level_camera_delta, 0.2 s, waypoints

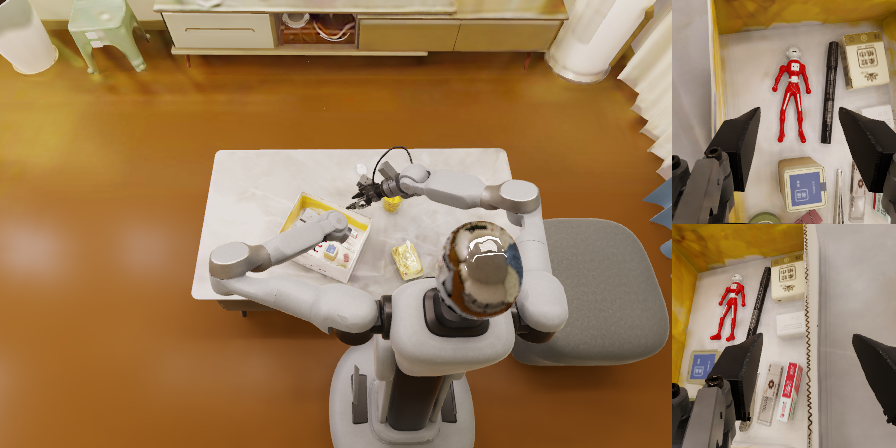R 52 1417 814, -69 72 9, 39 27 88, 59. L -103 1433 687, -30 89 34, 51 -15 85, 54. Camera 1584, 0 89 45, 100 0 0

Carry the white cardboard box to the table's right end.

R493503499500500500499 L499480481507499488501
